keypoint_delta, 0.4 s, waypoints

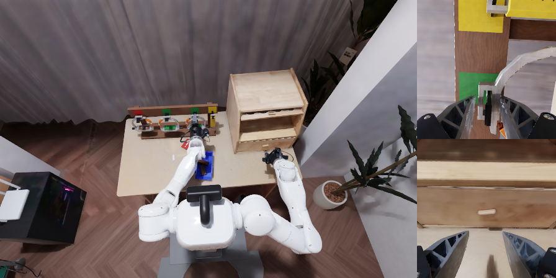R 366 1189 579, -9 65 76, 99 0 12, 44. L -102 1096 787, -7 0 100, 6 100 0, 26. Camera 1333, -1 87 50, 100 1 0

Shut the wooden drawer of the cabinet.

R500500500495500499504500501 L500502503497474500500526500
